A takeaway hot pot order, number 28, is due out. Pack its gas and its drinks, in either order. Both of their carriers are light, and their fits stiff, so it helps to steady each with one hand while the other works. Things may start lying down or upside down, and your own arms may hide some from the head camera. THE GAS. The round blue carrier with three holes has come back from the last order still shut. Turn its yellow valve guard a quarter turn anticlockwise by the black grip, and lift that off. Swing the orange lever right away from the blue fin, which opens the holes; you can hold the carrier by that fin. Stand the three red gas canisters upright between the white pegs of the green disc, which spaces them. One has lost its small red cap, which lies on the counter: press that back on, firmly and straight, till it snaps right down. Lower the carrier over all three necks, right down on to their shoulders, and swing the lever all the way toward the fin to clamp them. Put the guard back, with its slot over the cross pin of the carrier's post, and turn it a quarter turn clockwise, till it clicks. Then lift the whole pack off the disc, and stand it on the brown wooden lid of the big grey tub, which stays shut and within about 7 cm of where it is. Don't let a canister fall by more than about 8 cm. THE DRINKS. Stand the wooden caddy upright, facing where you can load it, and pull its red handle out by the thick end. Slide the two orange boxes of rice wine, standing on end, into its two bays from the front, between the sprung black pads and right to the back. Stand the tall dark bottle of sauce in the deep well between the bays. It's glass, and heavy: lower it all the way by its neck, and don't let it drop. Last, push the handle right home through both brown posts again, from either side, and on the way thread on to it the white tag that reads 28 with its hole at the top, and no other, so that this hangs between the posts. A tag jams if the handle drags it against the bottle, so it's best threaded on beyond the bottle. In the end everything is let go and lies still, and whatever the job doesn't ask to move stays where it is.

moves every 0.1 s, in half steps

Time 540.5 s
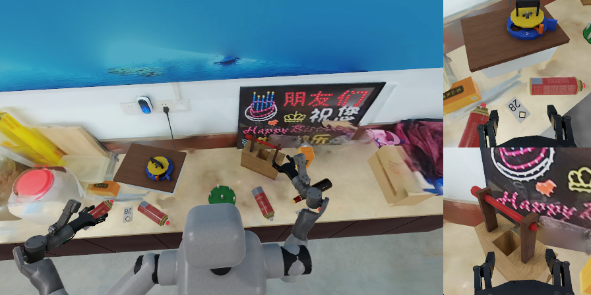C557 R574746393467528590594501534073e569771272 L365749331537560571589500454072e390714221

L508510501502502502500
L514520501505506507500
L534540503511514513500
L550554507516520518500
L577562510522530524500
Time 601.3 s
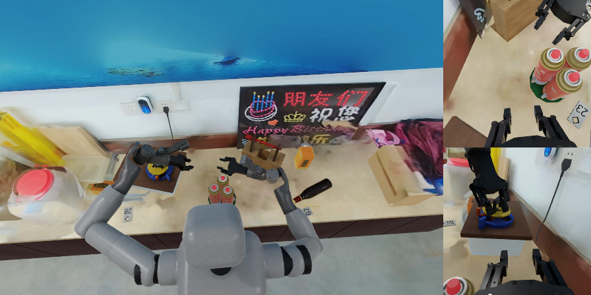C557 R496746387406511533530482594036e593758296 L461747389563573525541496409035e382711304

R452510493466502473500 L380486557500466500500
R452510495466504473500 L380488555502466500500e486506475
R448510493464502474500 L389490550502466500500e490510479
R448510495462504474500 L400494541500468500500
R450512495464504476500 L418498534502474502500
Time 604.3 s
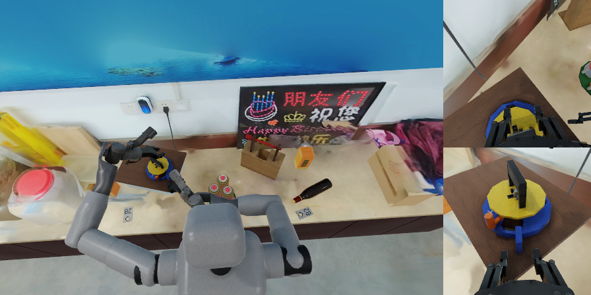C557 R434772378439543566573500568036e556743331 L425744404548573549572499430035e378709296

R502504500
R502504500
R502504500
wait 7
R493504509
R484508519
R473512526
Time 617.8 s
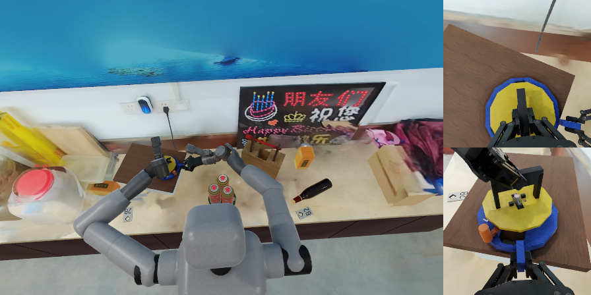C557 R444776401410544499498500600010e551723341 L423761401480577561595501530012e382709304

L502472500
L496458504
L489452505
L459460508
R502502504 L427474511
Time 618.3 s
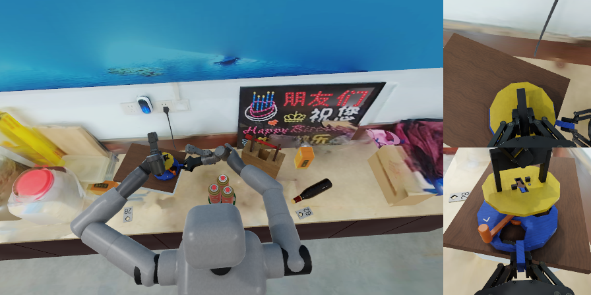C557 R443776400410544498498500600010e551723341 L420753402482577561596500528012e381707303

R504502504 L394490520502490500490
R504502502 L377500526502482500490
R504502502 L371524526500474502490
L377542526498470502490
L402562515498472500490
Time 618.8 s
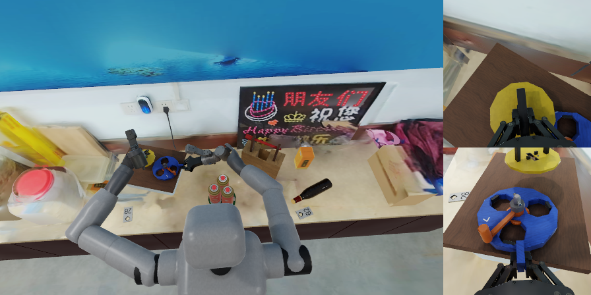C557 R443776400410544498498500600010e550723341 L395755409473576559591499542012e379707299

R502502502 L429568505498478500490
R502502502 L460566494496488502490
R502502502 L479554490498494502490
R502502502 L491538491
R502502502 L493528493e500516498
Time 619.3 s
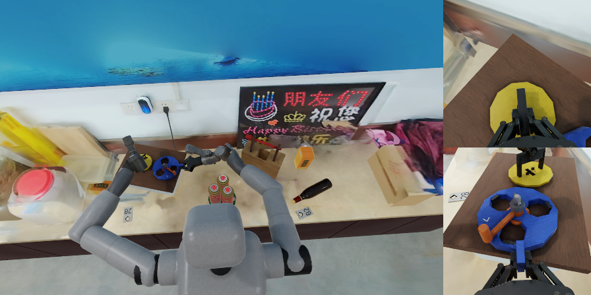C557 R444776400410544498498500600010e550723341 L386769410468576556586499551012e380710299

L492514495e500512498
L494506495
L492504495
L492504495
L492504495
L492504495
L492504495
L494504495
L494502495
L494502495
L494502495
L494502495
L494502495
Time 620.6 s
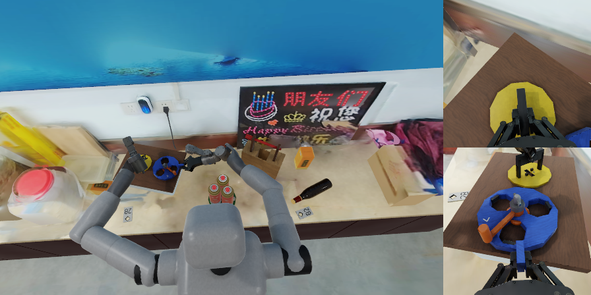C557 R444776401410544498498500600010e550723341 L386770409468576556586499551012e380712299

L496502498
hold
hold
L500502500500500500521
L500502500500500500521
L500500500500500500517
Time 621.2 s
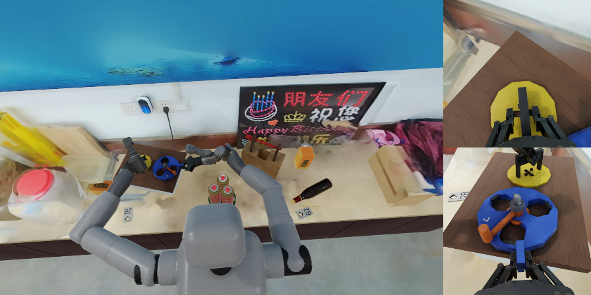C557 R444776401410544498498500600010e550723341 L385771409467577555586500551030e380712299

L502496502
L502496502
L502496502
L502496502
L502496502
L504496502
L504484502
L502472502
L506454503
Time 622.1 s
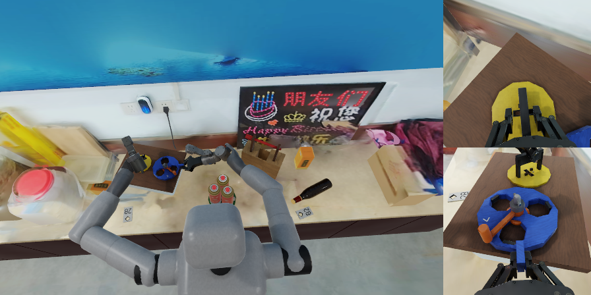C557 R444776401410544498498500600010e550723341 L385769409467577555586500551031e380711299

L512446501502504502500
L538444498504512504500
L557450489505516507500
L585454474505524507500
L600454461505530507500
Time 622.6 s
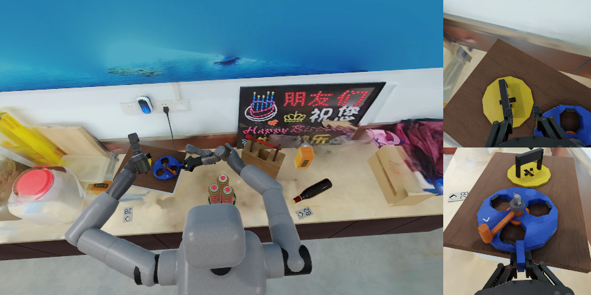C557 R444776401410544498498500600010e550723341 L396757406470574560591503542031e379709297

L609466448504530502500
L608480440504530498500
L607500436502528496500
L605516434503524494500e494516479
L592532443502520496500e499522490
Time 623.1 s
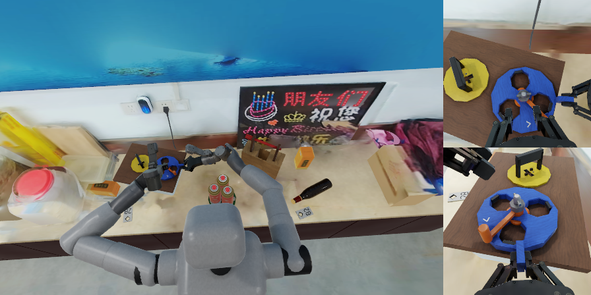C557 R444776401410544498498500600010e550723341 L425755390488572568599500517031e376709291

L581542452500516498500
L564546466500510498500
L552546479502506500500
L533536487
L525528490
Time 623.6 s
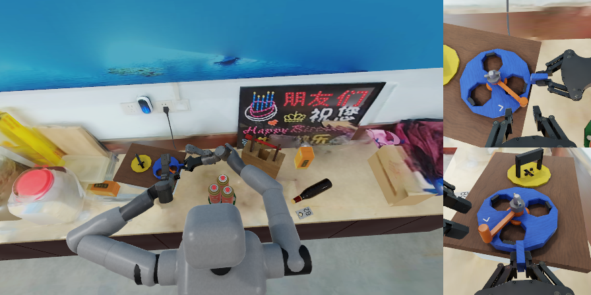C557 R444776401410544498498500600010e550723341 L437764384492571570599500511031e378713293

L510512497
L506506499
hold
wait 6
L499508508
L499514514
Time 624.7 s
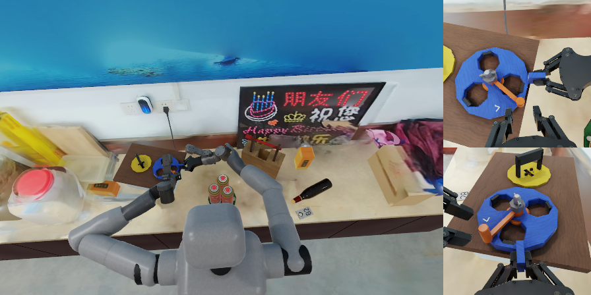C557 R444776401410544498498500600010e550723341 L438766384493571570599500511031e378714294

L496524520
L496528526502500500500
L496524520
L499518514
L499508508
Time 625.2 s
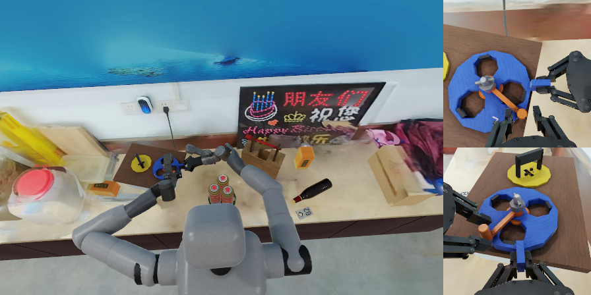C557 R444776401410544498498500600010e550723341 L438771389493570571599500511031e379716296

hold
hold
hold
L498500500500500500468
L498500500500500500468
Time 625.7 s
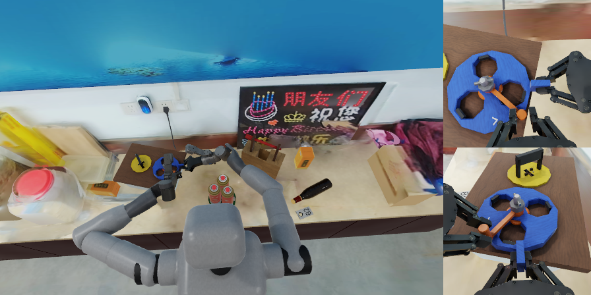C557 R444776401410544498498500600010e550723341 L438771389493570571599500511017e379716296

L498500500500500500480
L502500500500500500487
L502500500500500500487
L502500500500500500487
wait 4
L498500496500510500490
L495500491500518500490
L488500483498530500490
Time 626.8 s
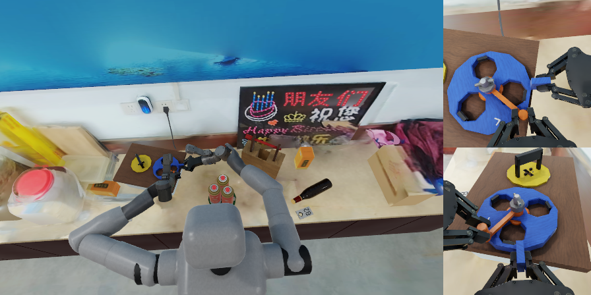C557 R444776401410544499498500600010e550723341 L437772389497570571600500504014e378715293

L482500480498540500490
L476500478498540500490
L476500480500536500490
L475500484500536500490
L473500485498534500490
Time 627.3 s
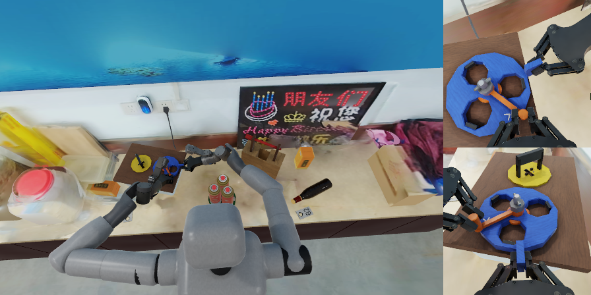C557 R444776401410544498498500600010e550723341 L433772384525570567594500465014e373708277

L473500489498534500490
L473500491500534500490
L471500493500534500490
L470500495498534500490
L468500497498534500490
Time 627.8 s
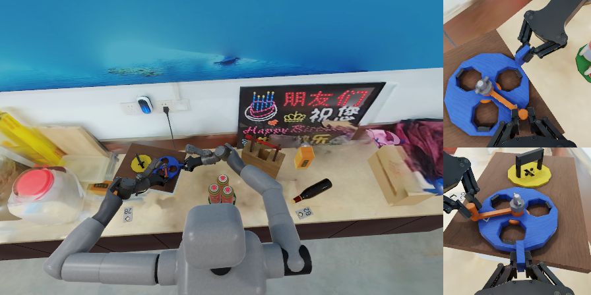C557 R444776400410544498498500600010e550723341 L427772382546571554576500435014e372706274

L468500499500536500490
L466500503500540500490
L463500504500540500490
L467500509500538500490
L469500511500536500490e511530547
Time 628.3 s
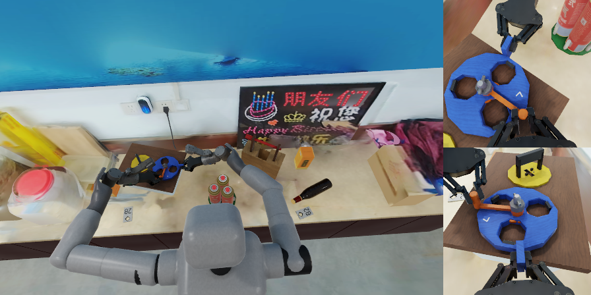C557 R444776400410544498498500600010e550723341 L421772382563571532546500411014e374708281

L475500510500524500490e510526537
L483500510500512498490
L487500507
L491500505
L492500503
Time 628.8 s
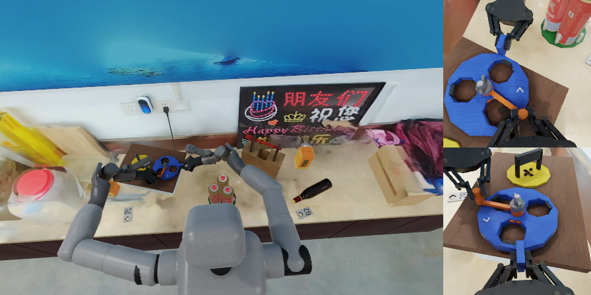C557 R444776401410544499498500600010e550723341 L419772383567570525536499407014e375711286

L492500503
L492500503
L492500503
L492500503
L492500503
L494500503
L494500503
L496500502
L496500502
L496500502
L496500502
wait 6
L498500500500500500519
L500500500500500500519
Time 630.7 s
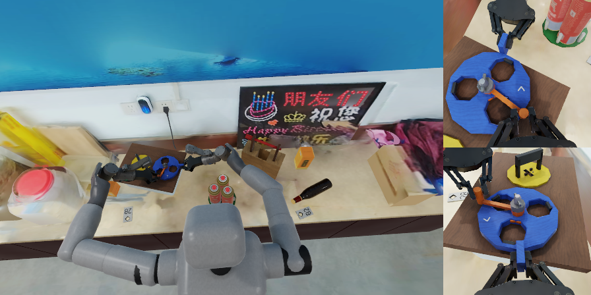C557 R444776400410544498498500600010e550723341 L418772383566570526537500407022e375711286

L502500498500500500515
L509498495
R502500504 L511498495
L511498495
L511488495
L511478495
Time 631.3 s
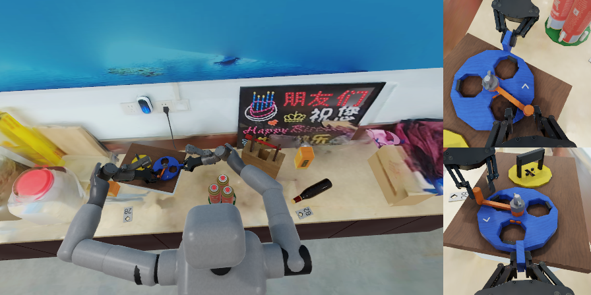C557 R444776400410544498498500600010e550723341 L417771384565571527539500408031e375711286

L511460493
L511448493498502500500
L498450482495494506500
L487454469495486512500
R500488502 L463476468498486502500
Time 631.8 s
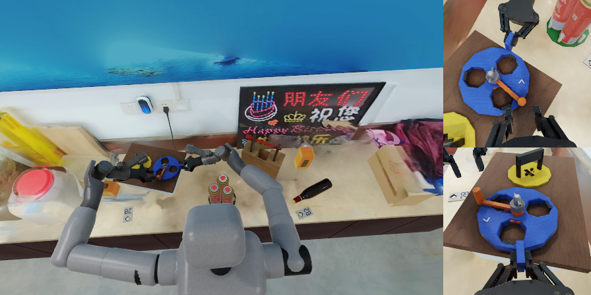C557 R444776401410544498498500600010e552723341 L413761380559575530546499411031e373707281

R500476500 L450494475501490490500
R513466495 L449514489501494488500
R523460490502496502491 L462522500503498490500
R550462485 L485518507502502496500
R569462476 L501510510502506500500
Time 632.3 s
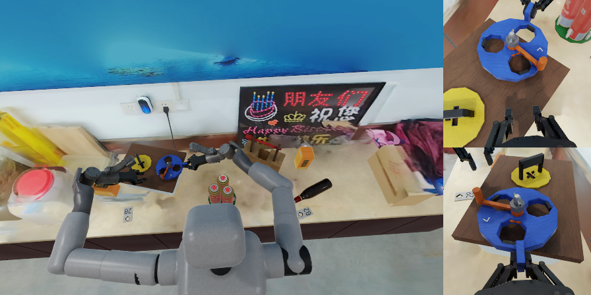C557 R452770399410544498497499600010e564720342 L402764380561571535550499414031e373707277

R589460468 L512502505502506500500
R598452461500502502491 L512498501
R601448455500506502491e627496454 L512498497
R599446451500508502491e622500441 L512498497
R596448445500512504491 L512498497
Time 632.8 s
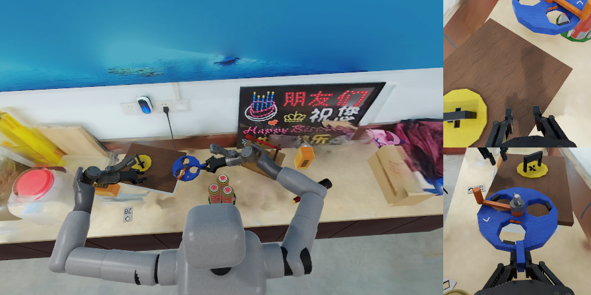C557 R478759389410544503504500600010e595717331 L402764381561571535550500413031e373707278

R596452443500516502491 L513498495
R595460435500520500491 L513498495
R593466429500522500491 L512498497
R592480422500526502491e591486374 L510498497
R590492420502528502491e577480365 L510498497
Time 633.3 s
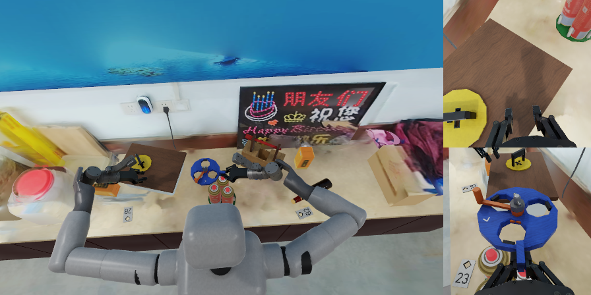C557 R503751374413544524526499597010e620711306 L402764381561571535550500413031e373707278

R578510421500524502491 L512498497
R567520430498522500491 L512498497
R552526445498518500491 L512498497
R539526454498512500491 L512498497
R523520468498506500491 L512498497
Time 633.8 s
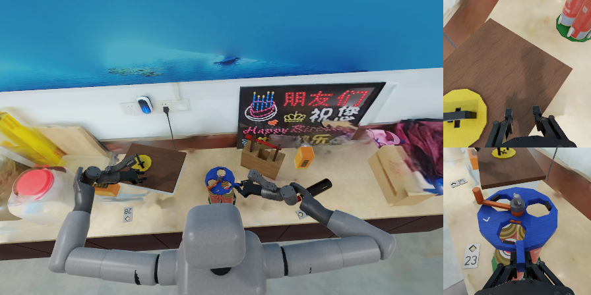C557 R518756361419544538542499591010e628703284 L402764381561571535550500413031e373707278

R514514477498504500491 L512498497
R505506488 L510498497
R499502494 L506498497
R496500496 L504498498
R496498496
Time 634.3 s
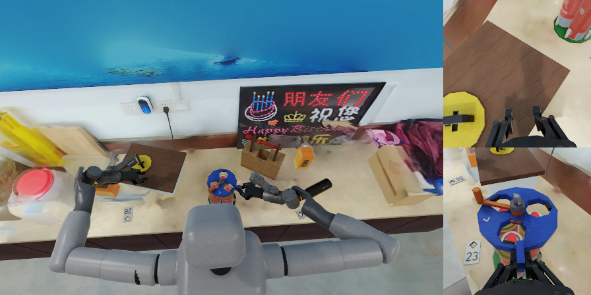C557 R519757359419544539543500590010e629701281 L403764380562570534549500413031e373707278

R496498496
R496498498
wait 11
R500506498
R498510498500502502491
R500518500
R500524498
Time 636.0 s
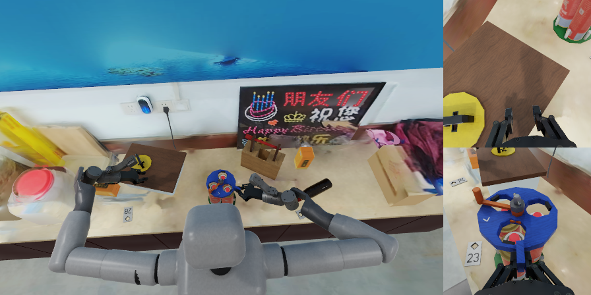C557 R518758358419543539543500590010e629701282 L403764380562570534549500413031e373707278

R502528500
R504528500
R504526502
R504524502
R502524502
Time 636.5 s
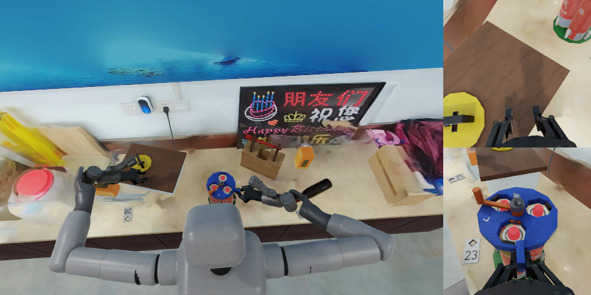C557 R518764358419543539543500590010e628703284 L403764380562570534549500413031e373707278

R504524500
R504522500
R502520500
R502512500
R502506500
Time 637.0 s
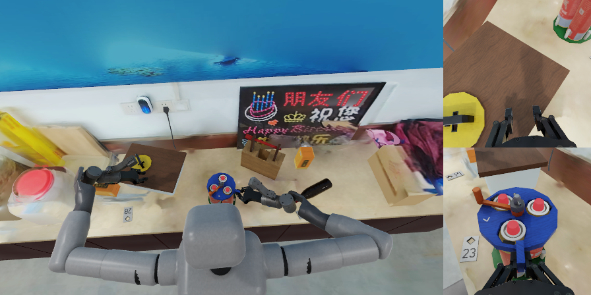C557 R518767358419543539544500590010e628705285 L403764380562570534549500413031e373707278

R502504500
R502504500
R502504500
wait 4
L512500497500504498500
L527498495501508494500
L555498489501514490500
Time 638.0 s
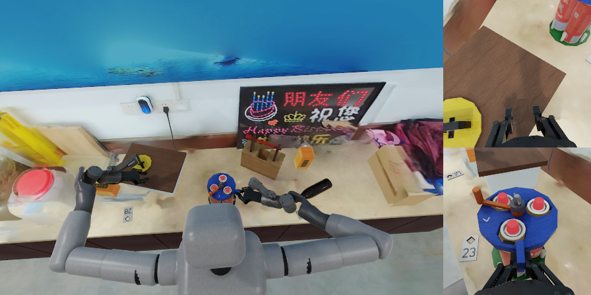C557 R519768358419543539544500590010e628705285 L407763380565568532546499411031e373708279

L576500485503518486500
L601500478504524482500
L615502471502528480500
L624500466504530476500
L624500462504530474500
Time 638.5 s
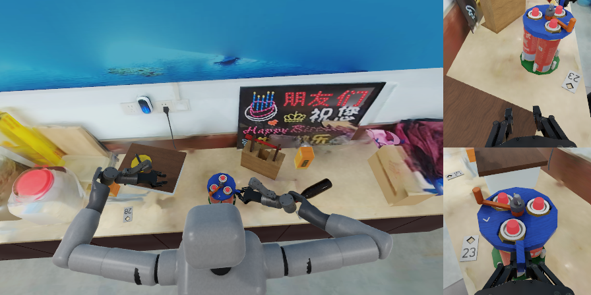C557 R519768358419543539544500590010e628705285 L434761373583553518524496403031e374711282

L620502459502528476500
L623502458503528474500
L621500455503528472500e515546528
L619502451503528472500e519554530
L609498454503526474500
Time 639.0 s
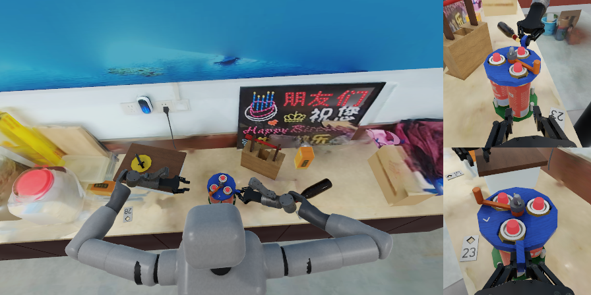C557 R519768358419543539544500590010e628705285 L464761362595532498499497400031e377719288

L599498457502522476500
L578498465502518480500
L563500468500514484500
L542500478501510488500
L527502487501506492500
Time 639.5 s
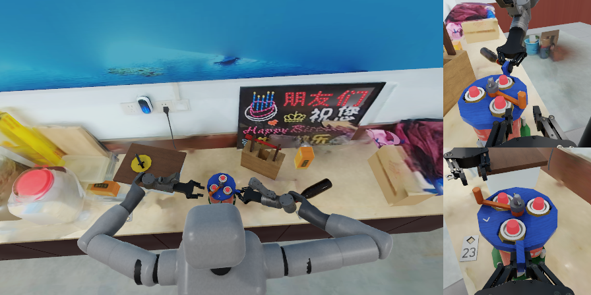C557 R519768358419543539544500590010e628705285 L480760355597518486485500401031e381726294

L513502495
L504502498
hold
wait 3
L512506499
L522508496
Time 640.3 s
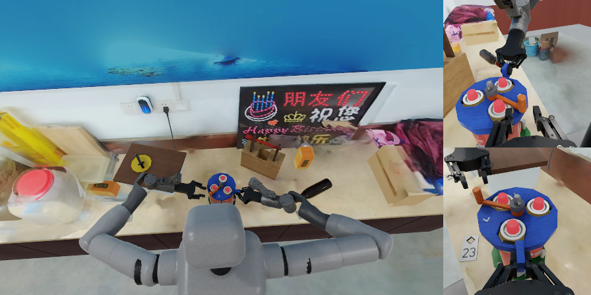C557 R519768358419543539544500590010e628705285 L482760355597517485485500401031e382727294

L533508491
L539506492
L533506491
L525504492
L513502495
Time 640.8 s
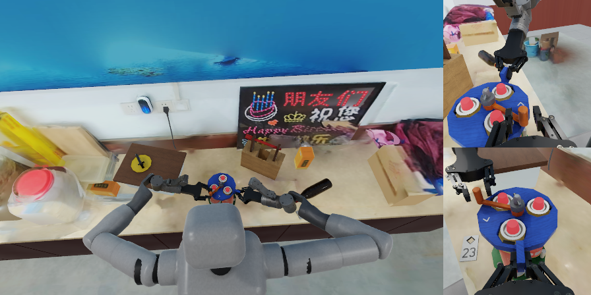C557 R519768358419543539544500590010e628705285 L489761353597517485485500401031e384729296

L506500497
hold
hold
hold
L500500500500502502469
L500500500500500502469
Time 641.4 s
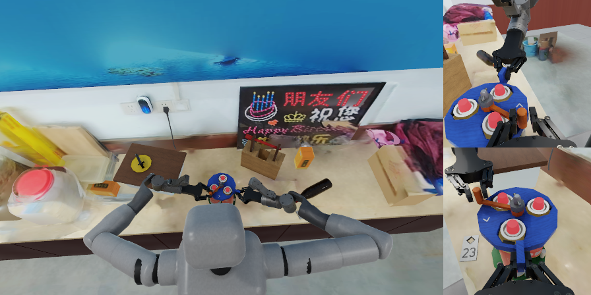C557 R519768358419543539544500590010e628705285 L490762353597517485484500401020e384729296

L500498502502500500480
L498500502500500500487
L498500500500500500487
L498500500500500500487
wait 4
L507500493500494500490
L517500486500486500490
L530500479500480500490
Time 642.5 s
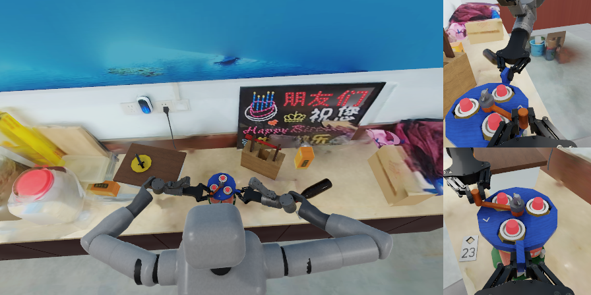C557 R519768359419543540544500590010e628705285 L492762353598518493493500400014e382728293

L543500472500478500490
L549500471498478498490
R496500496 L551498475498478498490
R494500495 L554498483498478500490
R493500493 L555498487498480500490
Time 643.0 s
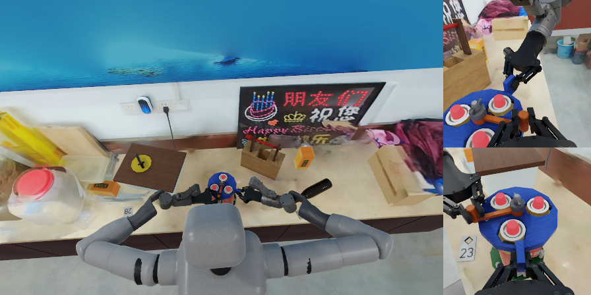C557 R519768359420543541545499589010e628705285 L502762350597518516516501401014e380728287

R489500491 L549498493498482498490
R485500489 L545498496500484498490e514534499
R483500488 L540498500500486498490e516534500
R483500486 L536496501498488498490
R485500487 L530496503498490498490
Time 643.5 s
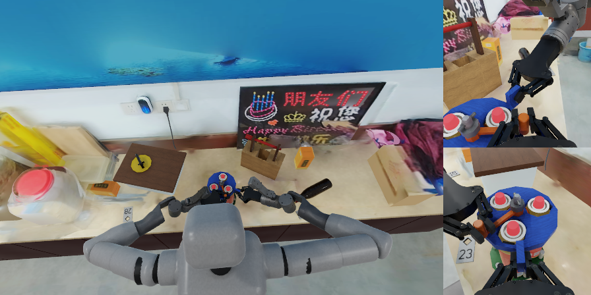C557 R519768360420543541546499589010e628705285 L511762352593518531531501405014e382734288

R485500487 L526496503498492498490
R485500487 L518496498
R487500485 L511496495
R487500485 L509496493
R487500485 L509496493
R487500485 L509496493
R487500485 L509496493
R487500485 L509496493
R487500485 L509496493
R487500485 L509496493
R487500485 L509496493
R487500485 L509496493
R487500485 L509496493
R487500485 L509496493
R493500491500498500521 L507498495500502498521
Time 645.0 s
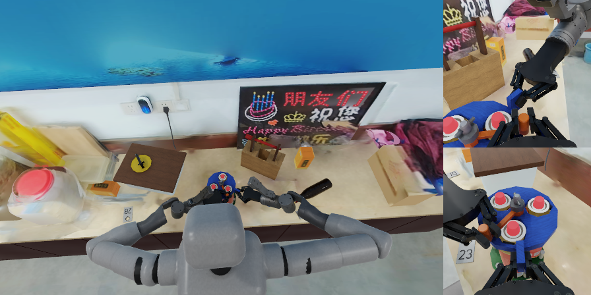C557 R518768360420543541545499589010e628705285 L512762353592518534534500406014e384735288

R498500496500500500521 L502500496500500500521
R498498498500500502517 L502500498500500500517
hold
hold
hold
R509496495 L500488502
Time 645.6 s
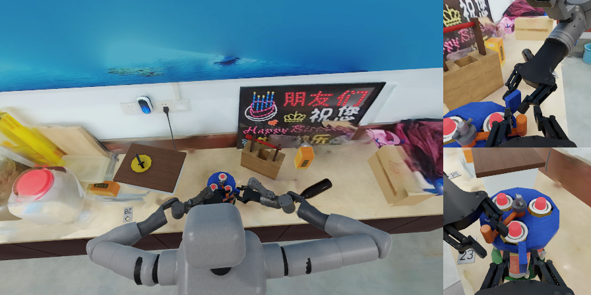C557 R518768359420543541545499589030e628705285 L513762352593518533534500406033e383735289

R515492491 L500474502
R523488486 L493458505502504504500
R528484483 L489452511503508510500
R523486488 L471452525510518523500
R515490491 L457456534513526533500
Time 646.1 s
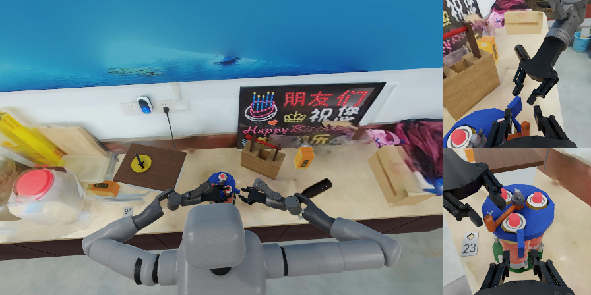C557 R524765356420543541545499589030e629700279 L509754353593529523522505403033e382729292

R505492494 L435456554516526544500
R500496498 L424454557519526548500
R498496500 L416452560521524550500e509456549
L410454556519522550500e513456548
L402458555519520550500
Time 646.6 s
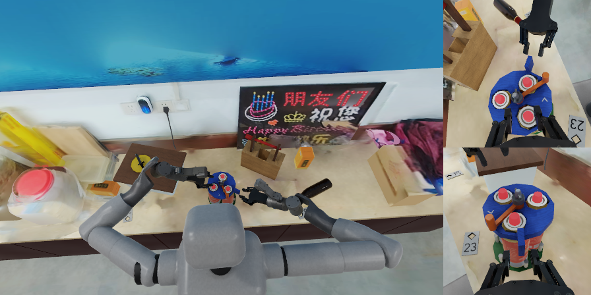C557 R525765356420543541545499589030e629699278 L488746365574567508491522403033e383716303

L394464554519518554500
L399472546517514550500
L408478541516512544500
L414488536512512537500
L416490534511510535500
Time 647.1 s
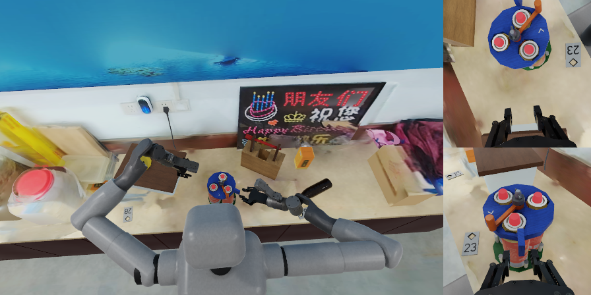C557 R524764356420543541545499589030e629699278 L464742374543590510468526409033e385698307

L406494533510508537500
L402496535510508539500
L392502538510510543500
L382504541512512545500
L379512543512514543500
